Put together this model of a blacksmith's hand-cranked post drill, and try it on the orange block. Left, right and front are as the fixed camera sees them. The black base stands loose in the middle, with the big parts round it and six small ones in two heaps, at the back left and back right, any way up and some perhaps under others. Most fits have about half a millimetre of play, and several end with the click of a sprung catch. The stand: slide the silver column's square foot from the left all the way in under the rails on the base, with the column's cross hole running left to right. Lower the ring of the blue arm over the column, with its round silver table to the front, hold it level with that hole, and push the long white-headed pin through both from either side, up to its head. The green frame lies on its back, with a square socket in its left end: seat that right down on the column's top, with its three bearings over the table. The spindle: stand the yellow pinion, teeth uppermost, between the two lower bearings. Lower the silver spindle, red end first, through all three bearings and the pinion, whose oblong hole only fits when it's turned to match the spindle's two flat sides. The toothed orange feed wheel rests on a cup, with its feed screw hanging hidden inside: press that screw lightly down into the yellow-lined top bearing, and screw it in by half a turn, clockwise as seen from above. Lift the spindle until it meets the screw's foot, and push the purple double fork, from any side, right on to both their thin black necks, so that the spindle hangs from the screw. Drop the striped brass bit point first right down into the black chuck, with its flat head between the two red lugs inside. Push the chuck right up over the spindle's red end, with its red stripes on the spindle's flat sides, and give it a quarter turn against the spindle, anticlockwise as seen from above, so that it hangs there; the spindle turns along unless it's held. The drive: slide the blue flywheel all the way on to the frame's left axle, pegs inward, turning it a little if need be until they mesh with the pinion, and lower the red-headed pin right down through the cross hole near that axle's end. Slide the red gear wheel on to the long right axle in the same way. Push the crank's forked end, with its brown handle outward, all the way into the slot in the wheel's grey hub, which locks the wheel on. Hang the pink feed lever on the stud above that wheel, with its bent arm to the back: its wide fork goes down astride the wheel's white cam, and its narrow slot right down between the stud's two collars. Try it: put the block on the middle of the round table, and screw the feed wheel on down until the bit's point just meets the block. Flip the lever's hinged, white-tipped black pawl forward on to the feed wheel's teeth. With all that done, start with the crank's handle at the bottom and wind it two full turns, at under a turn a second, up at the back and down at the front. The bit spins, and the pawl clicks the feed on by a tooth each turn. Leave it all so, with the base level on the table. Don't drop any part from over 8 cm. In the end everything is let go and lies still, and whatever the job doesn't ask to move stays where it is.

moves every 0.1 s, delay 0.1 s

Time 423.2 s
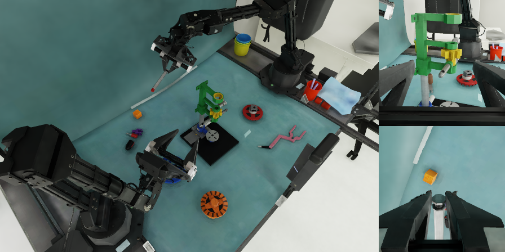C554 R479655425462592513586540468013 L498652352552483584585500447062

R509481496517484505490
R509481495517484505490
R509482494518484505490
R510482493518484505490
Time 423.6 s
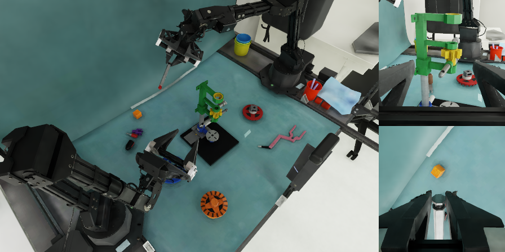C554 R482646422451585521586551493013 L498652352552483584585500447062

R511484492518484504490
R510484491519484504490
R511485490520485504490
R511485489520485504490
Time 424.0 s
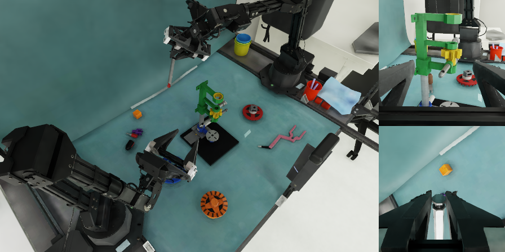C554 R486637418441576527581556519013 L498652352552483584585500447062

R512486488520485504490
R512487489520485504490
R513488488520486504490
R513489487520486504490
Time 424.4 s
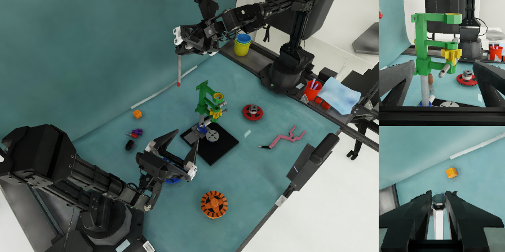C554 R491629414432568529573555541013 L498652352552483584585500447062

R513490485520486505490
R513491484521486505490
R513492483521486505490
R512493484520488504490
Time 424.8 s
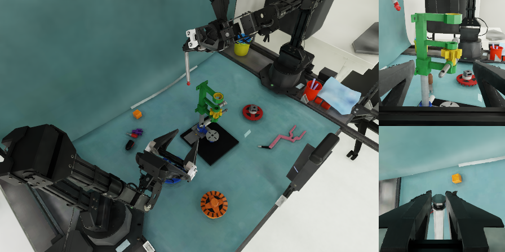C554 R497622408422555530559549565013 L498652352552483584585500447062

R511495484519489504490
R512496485518489504490
R512497483519489504490
R513496481519488505490
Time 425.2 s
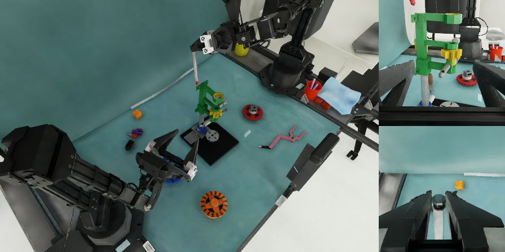C554 R503617402415545527547539579013 L498652352552483584585500447062

R515496479520488506490
R516496477521488506490
R518498474521487507490
R519498474521487507490
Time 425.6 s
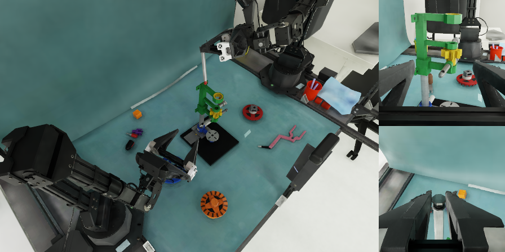C554 R509612395409534522532525591013 L498652352552483584585500447062

R520501473521488508490
R518502475520489508490
R513505480517492506490
R509507484514493505490
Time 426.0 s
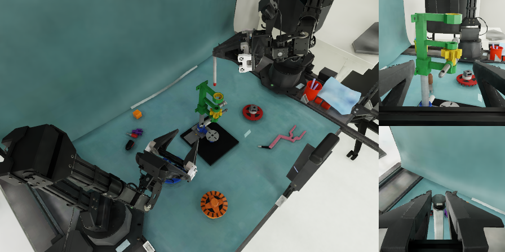C554 R516610388404522515517510598013 L498652352552483584585500447062

R507510486512495504490
R507511486512495503490
R506512487511496503490
R504511489510497503490
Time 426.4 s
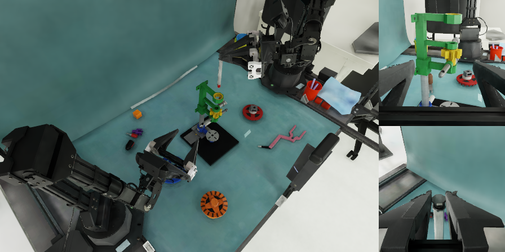C554 R519610384402518511512503599013 L498652352552483584585500447062

R502511491508498502490
R501513492507498502490
R501517493506499502490
R502518493505499502490
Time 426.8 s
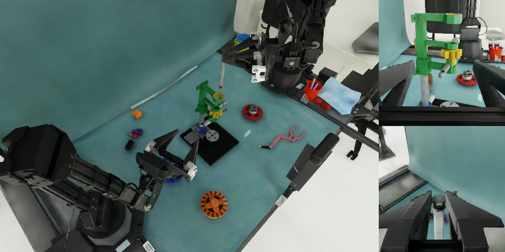C554 R521610383402515510510500599013 L498652352552483584585500447062

R501516493505499502490
R499514494505499501490
R499512495505499501490
R498511496504500501490
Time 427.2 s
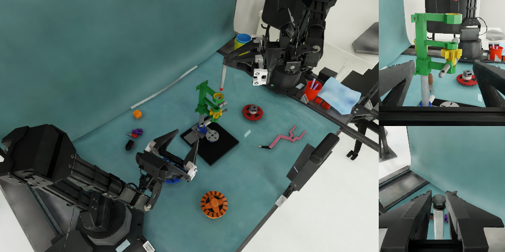C554 R521612382401514509509500600013 L498652352552483584585500447062

R498511496504500501490
R498510495505500500490
R498511496504500500490
R498508496503500500490
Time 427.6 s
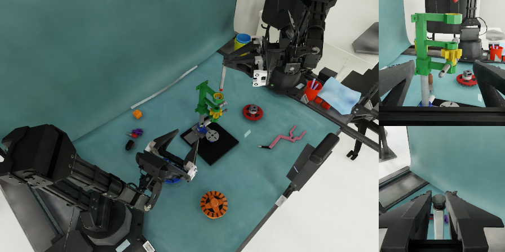C554 R521612382401513509509499600013 L498652352552483584585500447062

R498506497
R499504498
hold
hold
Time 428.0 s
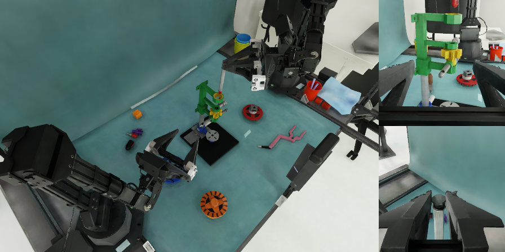C554 R521614381401513509509497600013 L498652352552483584585500447062

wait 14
R500507500
R500512499
R499517499
R499518499
